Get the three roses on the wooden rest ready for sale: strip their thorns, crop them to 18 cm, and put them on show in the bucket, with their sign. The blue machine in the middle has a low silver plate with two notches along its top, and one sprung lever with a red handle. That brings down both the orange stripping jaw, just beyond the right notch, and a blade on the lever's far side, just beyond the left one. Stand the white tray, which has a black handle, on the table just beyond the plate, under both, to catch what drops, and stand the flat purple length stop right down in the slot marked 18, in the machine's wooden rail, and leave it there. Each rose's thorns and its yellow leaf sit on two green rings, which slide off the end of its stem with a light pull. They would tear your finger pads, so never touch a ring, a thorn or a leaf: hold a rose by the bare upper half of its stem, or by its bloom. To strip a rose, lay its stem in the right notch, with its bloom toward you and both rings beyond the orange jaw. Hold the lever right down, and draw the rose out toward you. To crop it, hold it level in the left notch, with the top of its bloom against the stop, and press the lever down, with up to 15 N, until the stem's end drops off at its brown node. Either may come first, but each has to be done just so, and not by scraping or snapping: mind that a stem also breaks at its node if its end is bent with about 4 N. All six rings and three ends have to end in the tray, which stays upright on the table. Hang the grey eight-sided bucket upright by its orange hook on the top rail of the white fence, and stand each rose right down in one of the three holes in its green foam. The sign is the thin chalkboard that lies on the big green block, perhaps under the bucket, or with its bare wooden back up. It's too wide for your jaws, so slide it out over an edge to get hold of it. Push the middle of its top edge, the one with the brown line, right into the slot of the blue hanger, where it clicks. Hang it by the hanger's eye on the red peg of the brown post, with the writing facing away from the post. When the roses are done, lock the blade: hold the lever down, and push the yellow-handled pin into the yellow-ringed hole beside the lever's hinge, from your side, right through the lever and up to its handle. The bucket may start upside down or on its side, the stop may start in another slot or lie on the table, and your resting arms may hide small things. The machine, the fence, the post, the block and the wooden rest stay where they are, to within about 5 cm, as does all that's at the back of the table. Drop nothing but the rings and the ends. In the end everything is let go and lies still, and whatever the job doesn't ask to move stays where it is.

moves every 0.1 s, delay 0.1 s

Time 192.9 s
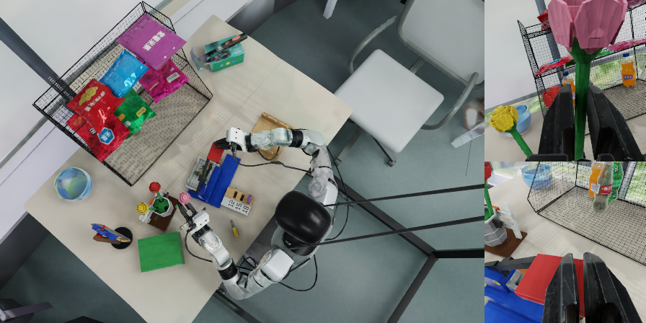C574 R476781347406535504504499600008e562776346 L448769297436479574570523567009e498801227

L477503495505488493493
L487503497502493496493
L490503497501494497493
L491502497502494498493
L490501498502494498493
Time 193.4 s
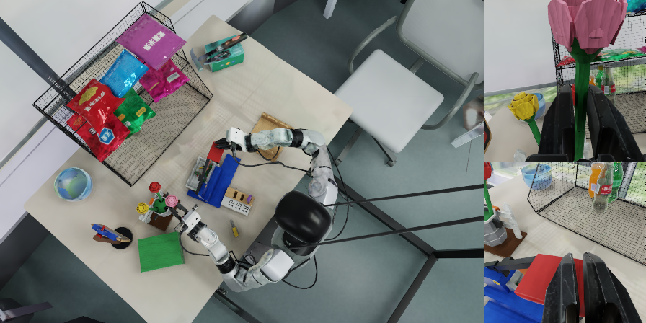C574 R476781347406535504504499600008e562776346 L441770295425480563562512577009e497803233

L491501498502495498493
L492500499501496499493
L492501499501496499493
L492500498501495499493
L495500498501496500493
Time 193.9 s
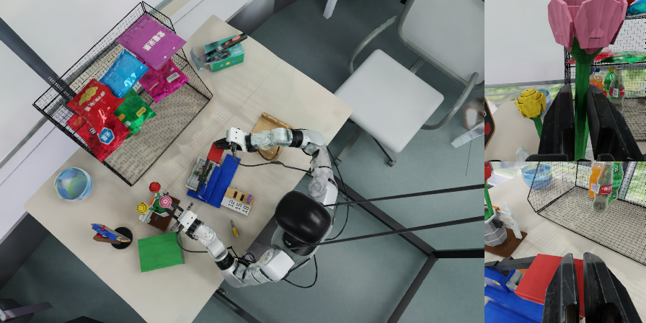C574 R476781347406535504504499600008e562776346 L437770295420481557558505582009e496803236

L498499499
hold
L501497500
L501498500
L501498500
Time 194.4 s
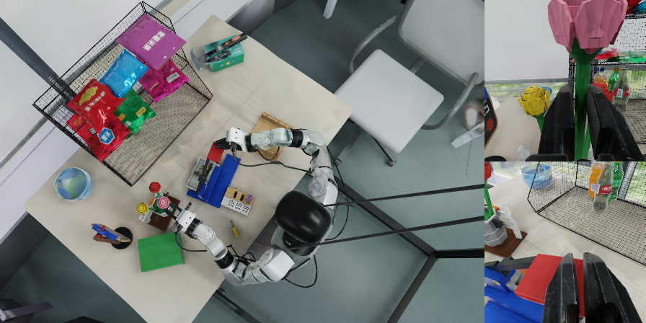C574 R476781347406535504504499600008e562776346 L436771294419481556556504583009e496803237

L501498500
hold
hold
hold
L500503501
L499506501499500499493
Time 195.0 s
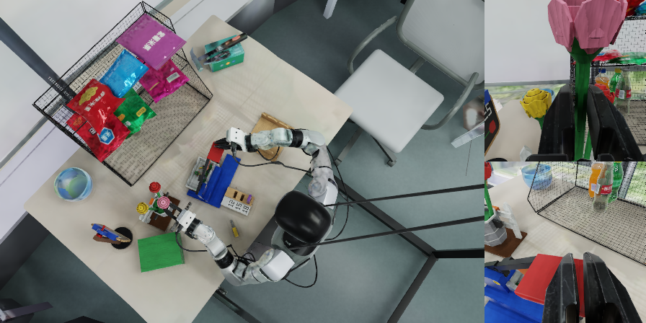C574 R476781347406535504504499600008e562776346 L436770295419480555556505583009e496803237

L498508500
L498511500
L498511500
L498510501
L498510501
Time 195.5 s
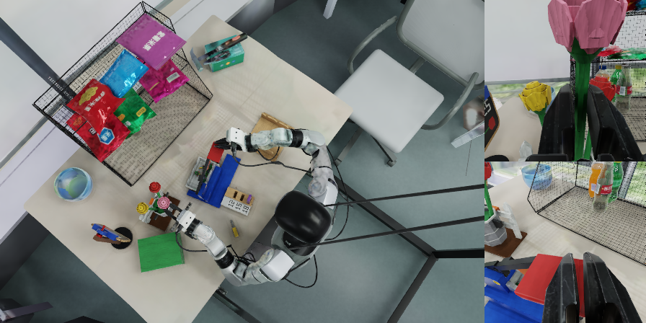C574 R476781347406535504504499600008e562776346 L435773295419481555555506583009e497804236

L498511501
L498511501500500498493
L498510501
L498510501
L498511501
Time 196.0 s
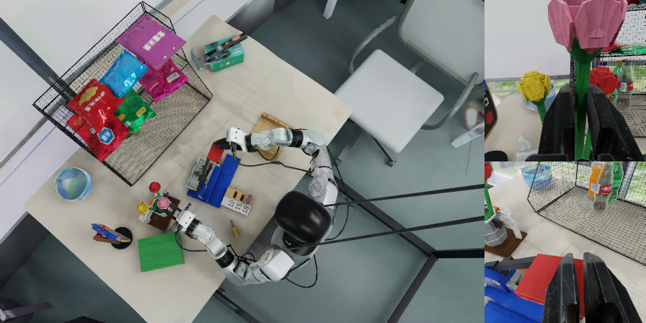C574 R476781347406535504504499600008e562776346 L434777295419482555555505583009e498805237

L499509501
L500506501
L500503500
L500503500
L500503500
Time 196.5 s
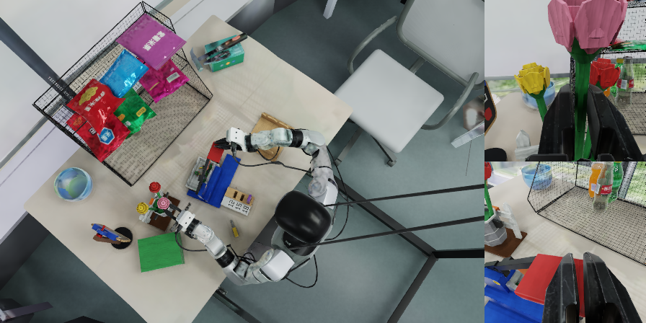C574 R476781347406535504504499600008e562776346 L434779295419482555555505583009e498805237

L500502500
hold
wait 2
L498509501
L497517502
L496523502
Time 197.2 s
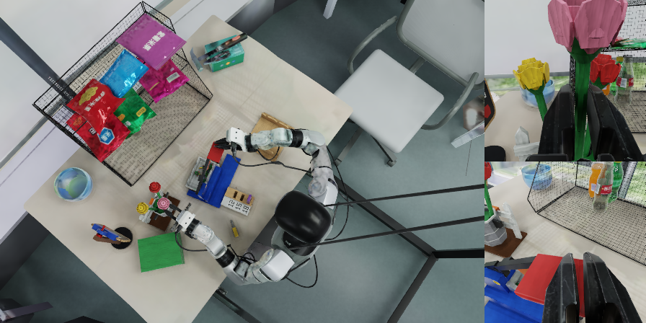C574 R476781347406535504504499600008e562776346 L434782295418483555555504583009e499806237

L496523502
L497518502
L498513502
L499508501
L500506501
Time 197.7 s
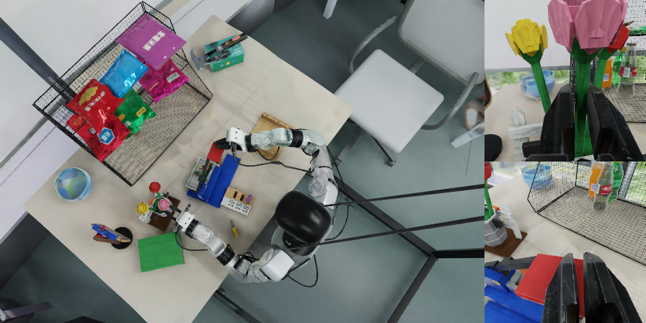C574 R476781347406535504504499600008e562776346 L432789296418483555555505583009e501807239

L501502501499501501523
L501501501499501500523
L501500501499501500517
hold
hold
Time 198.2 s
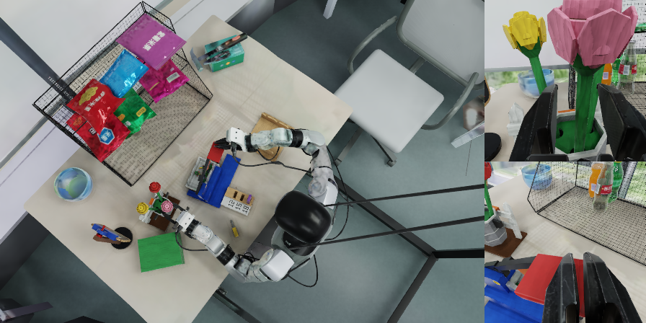C574 R476781347406535504504499600008e562776346 L432790296419483556556505583030e501807239

hold
hold
L512503493
L524507485
L533506480
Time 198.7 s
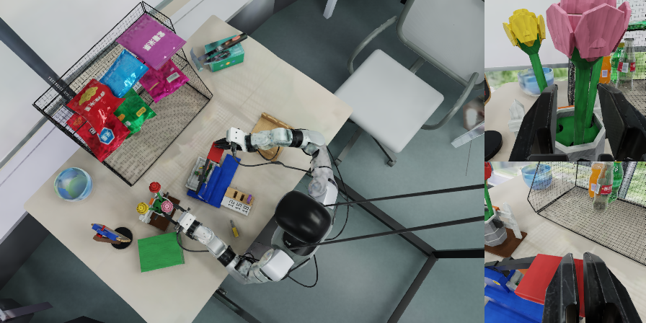C574 R476781347406535504504499600008e562776346 L436793293419485556556506583030e503808236

L522499488
L523501491497505498500
L527509490492509495500
L526512491492509494500
L526511492493509493500
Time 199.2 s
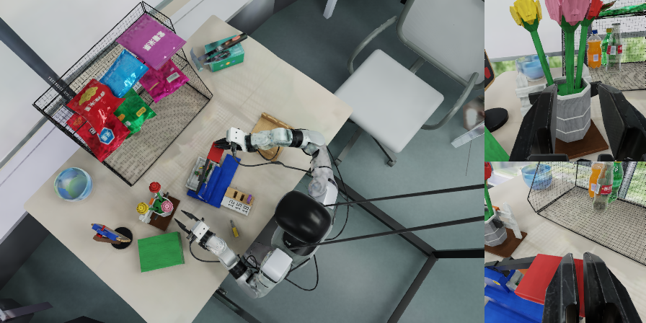C574 R476781347406535504504499600008e562776346 L448797287423493563563510577030e512808224

L528513490491509492500
L523511491492507493500
L524511492492508493500
L527515490491510492500
L521513490492508493500
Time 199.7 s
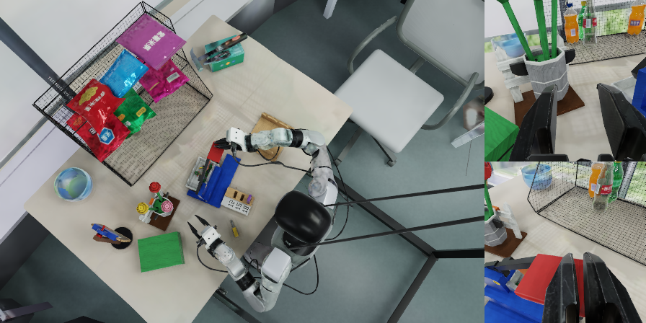C574 R476781347406535504504499600008e562776346 L460804284433511573574512566030e517803214

L522512491492508493500
L526515490490509492500
L520513491492507493500
L521512491493508493500
L525515489491509492500
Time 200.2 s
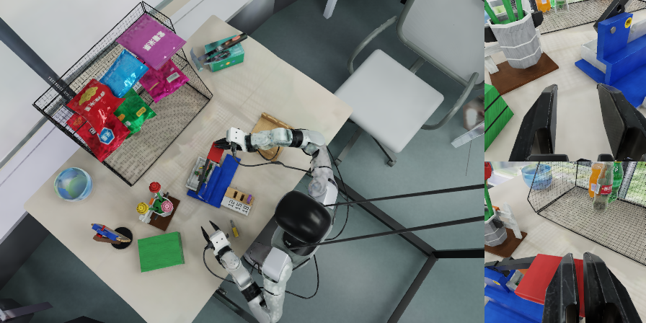C574 R476781347406535504504499600008e562776346 L470809281445526579583511554030e521795206

L521513490492507494500e502479485
L521512491492507494500e501479487
L526515489491508492500
L523514490492507492500
L522513490492507493500
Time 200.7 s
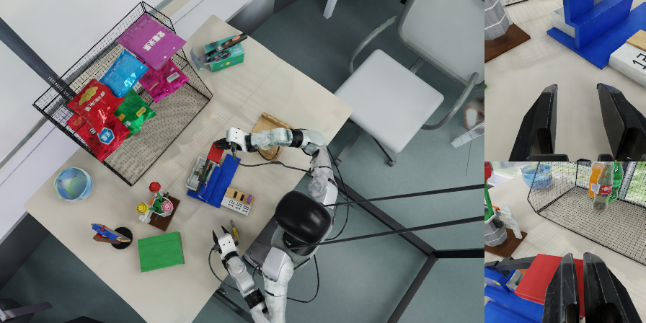C574 R476781347406535504504499600008e562776346 L482816276461544581591508540030e522788201

L522514489492507494500
L524516488491507493500
L514509492494504496500
L511508493495504497500
L511509492495503497500
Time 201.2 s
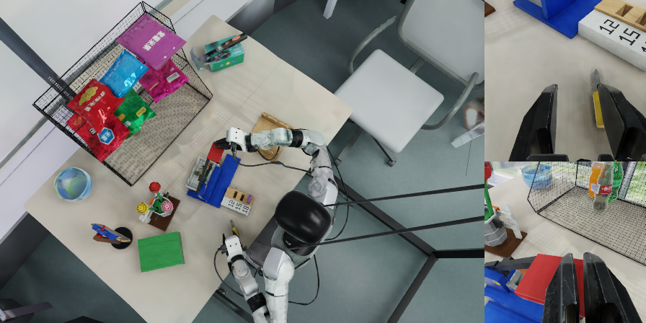C574 R476781347406535504504499600008e562776346 L490820274472554580595503531030e523782199

L512510492495503497500e497488497
L511508493496503497500e496488497
L509507494497502497500
L507507494497500497500
L507507494496501497500
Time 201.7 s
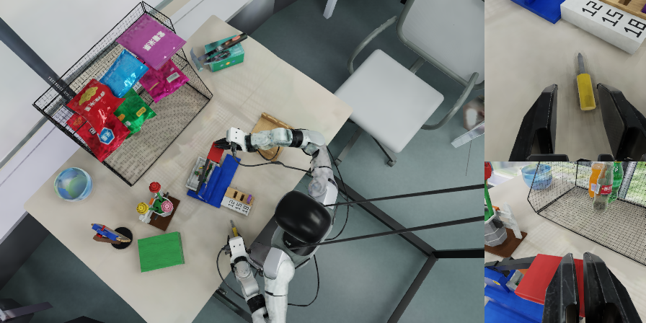C574 R476781347406535504504499600008e562776346 L494823272478559578597502525030e522779198

L507507494496501497500
L507507494497501497500
L505506494498500498500
L503505495
L500504496e498496499
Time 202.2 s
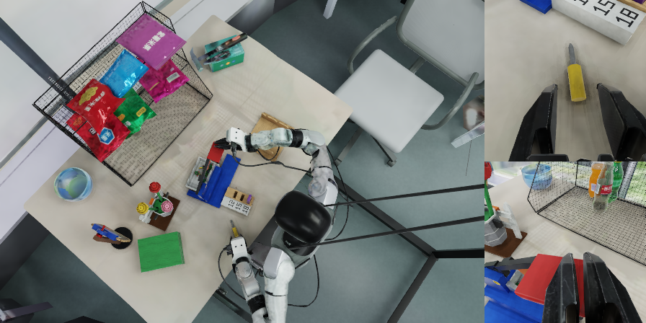C574 R476781347406535504504499600008e562776346 L496824271481561577597500523030e521778198

L500503496e497496499
L500503496
L500503496
L499502497
L499501498
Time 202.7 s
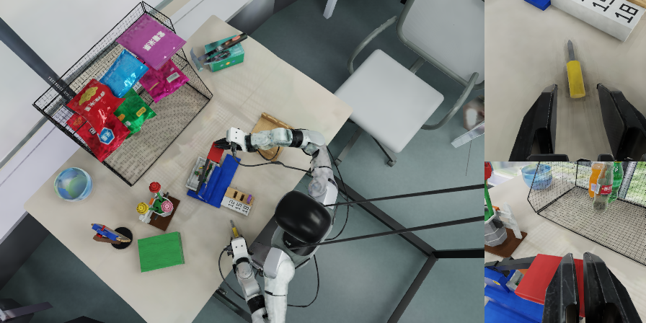C574 R476781347406535504504499600008e562776346 L497825271482562576597500523030e521777198

hold
hold
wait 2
L499503505499495500500
L499507509499490500500
L500513516500492499500
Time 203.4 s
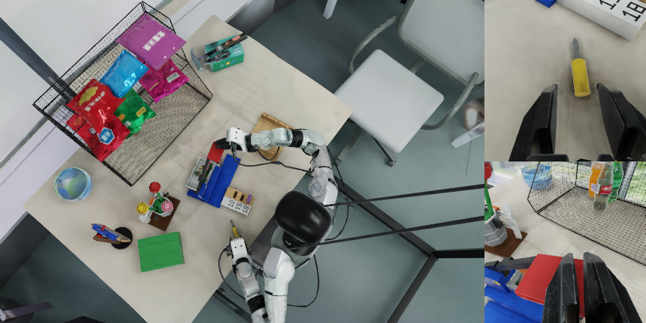C574 R476781347406535504504499600008e562776346 L495825272476562575596502529030e521779198

L499517518500497498500
L500516513
L502513505497500498500
L503508501
L502504502
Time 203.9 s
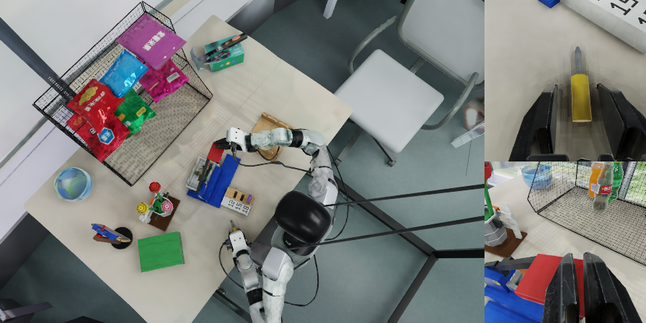C574 R476781347406535504504499600008e562776346 L494830277475562574595500533030e519787201

L501502502500500500470
L501501502500500500470e496499501
L501501501500501500483e495498500
L502501501500501500488
L502501501500500500488
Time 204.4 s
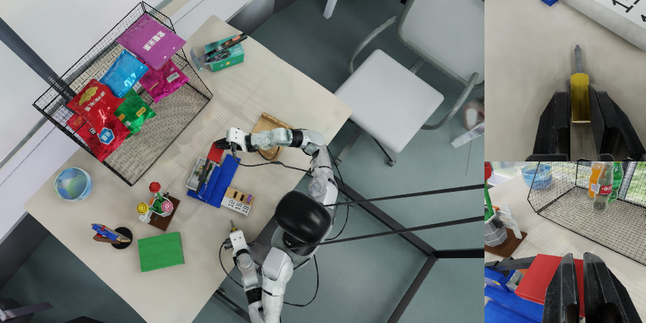C574 R476781347406535504504499600008e562776346 L494830277474562574595500533013e518787202

L502501501500500500488
L500486503501498498490
L499471506503496496490
L498469507504496497490
L495479512507493494490
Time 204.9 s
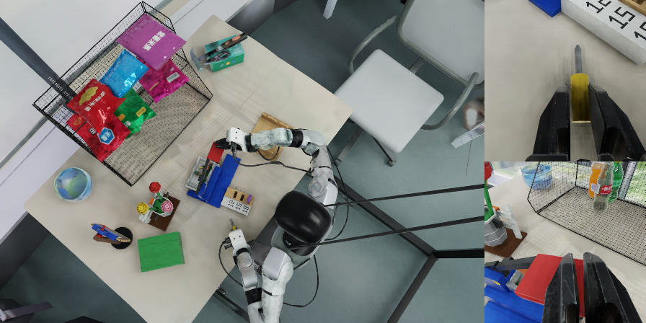C574 R476781347406535504504499600008e562776346 L494824279474561575593496536013e517787202

L492488517509489491490
L491490522511486489490e493520512
L493493521511486487490e493520514
L494494521510486486490
L492491523512485486490
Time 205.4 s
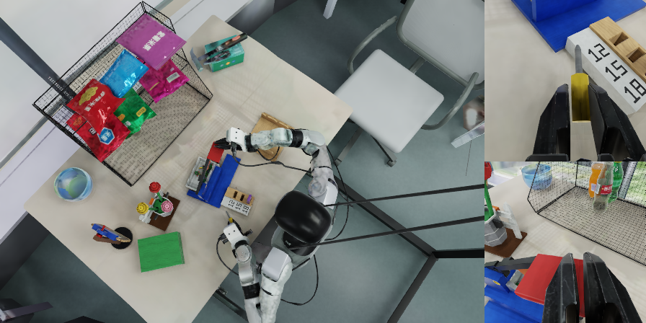C574 R476781347406535504504499600008e562776346 L490819288468554578583477551013e515794207

R496507492 L493492522511486487490
R493514485 L493494519510486487490
R496527491500495500500 L494495516510487488490
R502538504501492499500 L495495514510488488490
R504533511501493500500 L496495510508490491490
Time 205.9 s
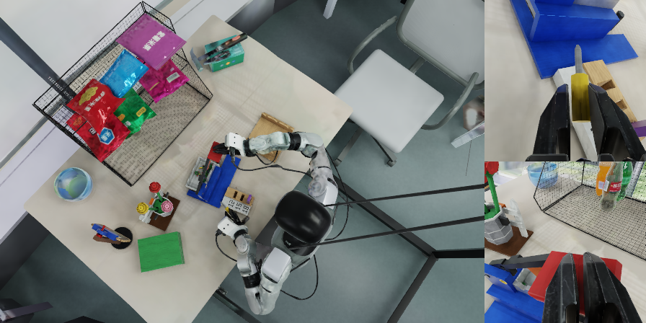C574 R474788344406534499500501600008e562780345 L486816296461548579565454560013e516804216

R504534511501492500500 L495494511508490492490
R504537509501490500500 L495493513508490492490
R503535508501491499500 L495493512508491493490
R502538504501490499500 L495492513508491492490
R502539501501490499500 L495492514508490492490
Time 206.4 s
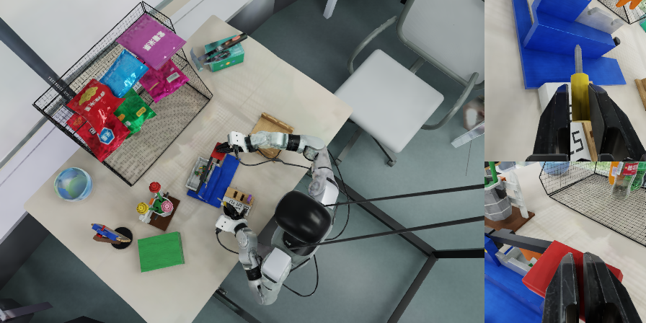C574 R475801348406532488487500599008e564784343 L484814300455544577550441563013e519809223

R503540500501491498500 L496491515508491492490
R503527499501494498500 L495492515507490492490e500508521
R503516498500497498500 L494491516507490492490
R502509497 L495491516508491493490
R502508496 L498495510505495495490
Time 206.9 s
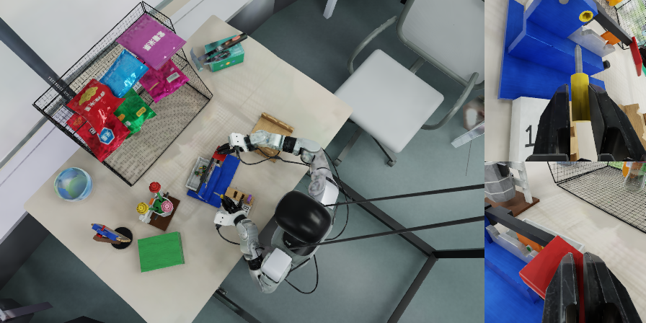C574 R476809349407532481480499598008e562788341 L481810307449542575532428561013e519812231

R502508496 L496497507503497498490
R502507496 L495496507502498499490
R501506496 L494495508503498499490
R501504497 L493495507503498499490
R501504497 L493496506503498499490
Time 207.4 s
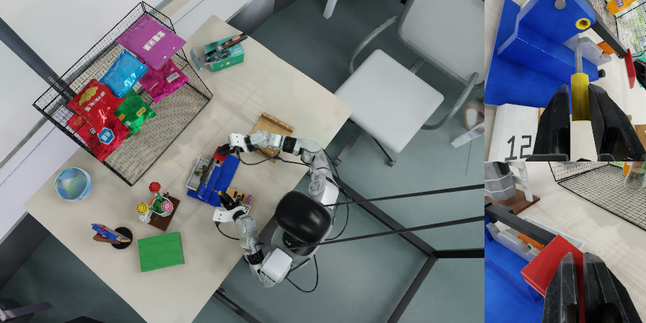C574 R476809349407532481480499598008e562788341 L479810309447541574528426561013e519813236

R501504497 L493495507503498498490
R501504498 L496495506
R501504498 L498496504
R501503498 L499496502
R501503498 L500496502
